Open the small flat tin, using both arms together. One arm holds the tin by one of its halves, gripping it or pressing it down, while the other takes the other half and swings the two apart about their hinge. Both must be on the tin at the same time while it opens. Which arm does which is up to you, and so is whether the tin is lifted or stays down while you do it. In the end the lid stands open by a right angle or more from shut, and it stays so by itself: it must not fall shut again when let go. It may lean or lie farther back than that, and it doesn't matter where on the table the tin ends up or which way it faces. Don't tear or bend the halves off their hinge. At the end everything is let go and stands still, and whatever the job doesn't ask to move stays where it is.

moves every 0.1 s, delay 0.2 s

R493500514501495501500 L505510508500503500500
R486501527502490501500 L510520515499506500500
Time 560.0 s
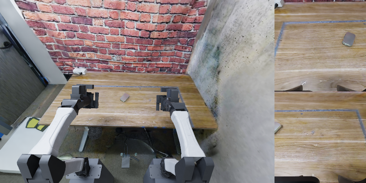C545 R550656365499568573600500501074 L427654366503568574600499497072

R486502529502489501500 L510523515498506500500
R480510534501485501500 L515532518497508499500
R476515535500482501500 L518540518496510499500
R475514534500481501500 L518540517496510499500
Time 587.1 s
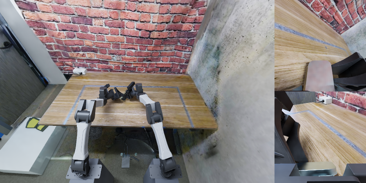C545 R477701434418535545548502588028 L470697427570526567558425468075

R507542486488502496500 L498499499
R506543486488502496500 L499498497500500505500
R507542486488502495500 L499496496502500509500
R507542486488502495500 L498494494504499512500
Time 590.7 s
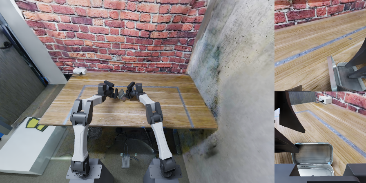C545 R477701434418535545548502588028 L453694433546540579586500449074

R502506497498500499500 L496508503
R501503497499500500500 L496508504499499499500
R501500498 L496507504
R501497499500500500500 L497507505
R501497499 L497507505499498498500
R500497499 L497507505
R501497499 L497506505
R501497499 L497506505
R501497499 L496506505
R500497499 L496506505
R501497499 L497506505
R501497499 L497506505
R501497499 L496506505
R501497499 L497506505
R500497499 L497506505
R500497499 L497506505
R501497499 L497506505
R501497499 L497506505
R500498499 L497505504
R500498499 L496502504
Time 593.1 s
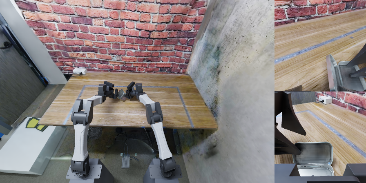C545 R477701434418535545548502588028 L452696433546541579587498450074

R501497499 L498496503
R501498499 L498496503
R501498499 L498497502
R501498499 L498497502
R500497499 L499497502
R500498499 L499497502
R501498499 L499497502
R501497499 L499497502
R501498499 L499497502
R501498499 L499497502
R500498499 L499498502
R501498499 L499499501
R501498499
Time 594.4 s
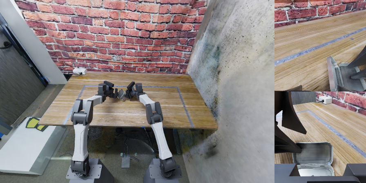C545 R477701434418535545548502588028 L452695434546540579587498451074

R500498499
R501498499
R500483500502500500500 L501494494500500501500
R499468501503500501500 L502488488
R499462502504500501500 L503486486
R499448502505500501500 L500481481502500501500
R498433502506500502500 L497473478504501501500
R498423503508500502500 L495466479506501501500
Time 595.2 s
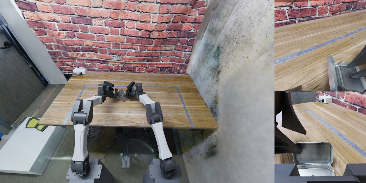C545 R477701434418536544548503587028 L452697432546542579587497451074

R498426504510500503500 L497464487508501501500
R500424503510500503500 L493461480507501501500
R503428501508500502500 L490463471506501501500
R503437500506500502500 L490467468504501501500
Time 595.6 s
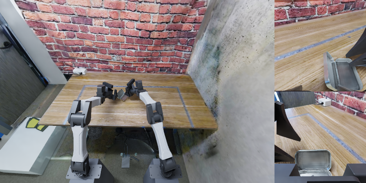C545 R477689435418535545549502587028 L451692427545540580587498451074

R507446496505499501500 L491468471503502501500
R509454493505498501500 L493472474502503501500
R510459491505498501500 L495479472501503502500
R508461491505497501500 L496485471499503502500
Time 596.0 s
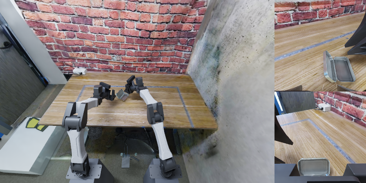C545 R477683434418536545549502587028 L447686421544539581588499452074

R509465491505497501500 L497489473498503502500
R508469493505497501500 L498492476497503502500
R508475494504497501500 L498493479497503502500
R508479494504497501500 L498495480497502501500
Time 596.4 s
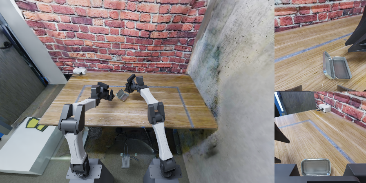C545 R478680432418536545549503587028 L446683418544538581588499452074

R508481494503497501500 L498495481497502501500
R508482494503498501500 L498495481497502501500
R508479495504498501500 L498493482498502501500
R506477496505497501500 L499493482498502501500
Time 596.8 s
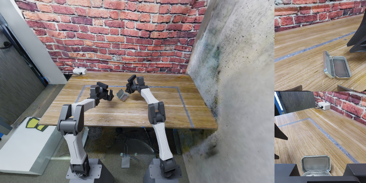C545 R480682432419538545550505586028 L445683417544538581588499453074

R504472498506497502500 L501494482498502501500
R503470499507497502500 L502495483498503501500
R503469499507497502500 L502495483498503501500
R503470498507497502500 L502495483498503501500
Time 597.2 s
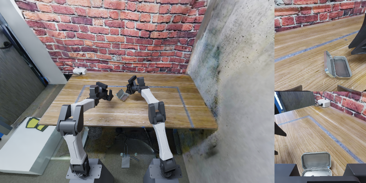C545 R481684431419539544550506586028 L444682417544538581588499453074

R503469498507497502500 L502495483498502501500
R503470498507497502500 L501495483498502501500
R503470498507497502500 L501495484498502501500
R503470498507497502500 L501494484498502501500
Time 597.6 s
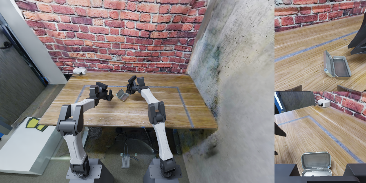C545 R481684431419539544550506586028 L444683417544538581588499452074

R503470498507497502500 L501494484498502501500
R503470498507497502500 L501494484498502501500
R503471500507497502500 L501494484498502501500
R501478501506498501500 L501494484498502501500
